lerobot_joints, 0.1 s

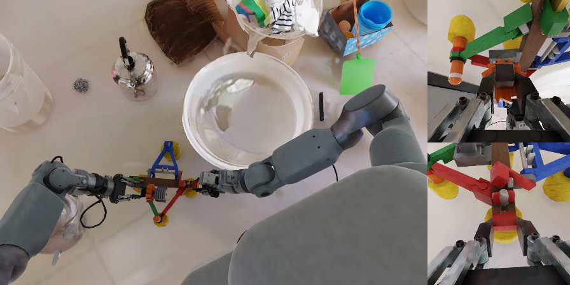R joints -17 54 -84 95 55 -3 22, 316 44 103, 37 60 -71, 86 -51 1, 28. L joints 7 -39 66 -65 158 36 -61, 356 210 168, -32 -61 -72, 85 -52 6, 22. Camera 110 68 1198, 28 -14 -95, -44 -90 0
{"right_j1.pos": -17.0, "right_j2.pos": 54.1, "right_j3.pos": -84.4, "right_j4.pos": 94.9, "right_j5.pos": 54.7, "right_j6.pos": -3.4, "right_j7.pos": 21.8, "right_grip.pos": 28, "left_j1.pos": 6.8, "left_j2.pos": -38.6, "left_j3.pos": 66.1, "left_j4.pos": -65.5, "left_j5.pos": 158.1, "left_j6.pos": 35.8, "left_j7.pos": -61.4, "left_grip.pos": 22}

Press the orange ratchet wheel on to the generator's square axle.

{"right_j1.pos": -17.0, "right_j2.pos": 54.1, "right_j3.pos": -84.4, "right_j4.pos": 94.9, "right_j5.pos": 54.7, "right_j6.pos": -3.4, "right_j7.pos": 21.8, "right_grip.pos": 0, "left_j1.pos": 6.8, "left_j2.pos": -38.5, "left_j3.pos": 66.3, "left_j4.pos": -66.4, "left_j5.pos": 158.4, "left_j6.pos": 35.1, "left_j7.pos": -61.0, "left_grip.pos": 0}
